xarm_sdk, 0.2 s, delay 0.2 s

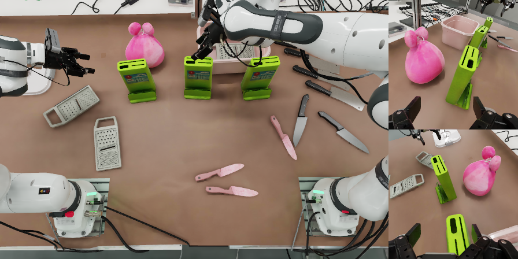R 534 26 279, -1 63 -78, 95 -23 -19, 84. L 521 458 214, 23 -76 -61, -89 -42 20, 83. Camera -45 29 1035, 32 1 -95, -1 -100 -1
right.set_servo_cartesian([534.4, 26.1, 279.1, -166.1, -36.5, 68.3])
right.set_gripper_position(850)
left.set_servo_cartesian([520.8, 457.6, 214.4, 162.2, -50.5, -50.8])
left.set_gripper_position(843)

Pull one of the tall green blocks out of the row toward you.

right.set_servo_cartesian([541.7, 91.7, 264.2, -169.1, -44.2, 77.6])
left.set_servo_cartesian([515.1, 442.1, 194.4, 165.1, -59.0, -59.2])
left.set_gripper_position(850)
